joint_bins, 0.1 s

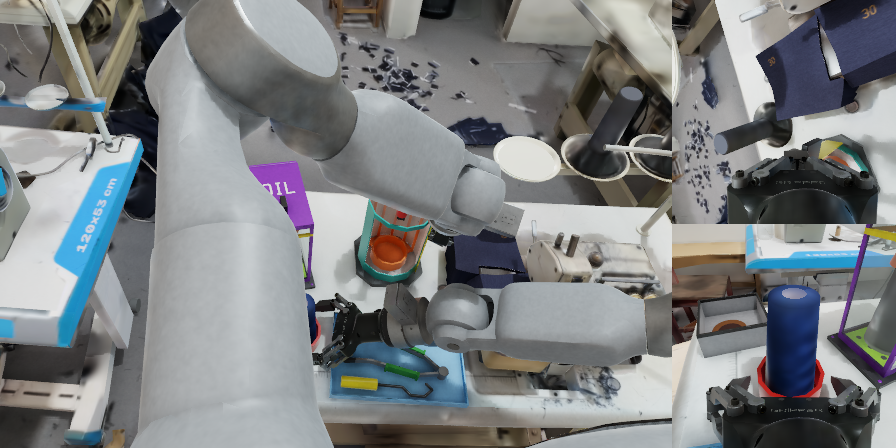R joints -17 69 -71 76 50 -3 -7, 428 173 17, 22 81 -55, 97 -26 0, 95. L joints -32 -83 101 -87 -51 38 7, 568 -87 153, 50 -23 -84, -77 34 -54, 0. Camera 10 200 854, 62 -10 -78, -6 -99 8

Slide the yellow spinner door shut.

128 128 128 128 128 128 128 241 127 131 128 123 128 130 125 0
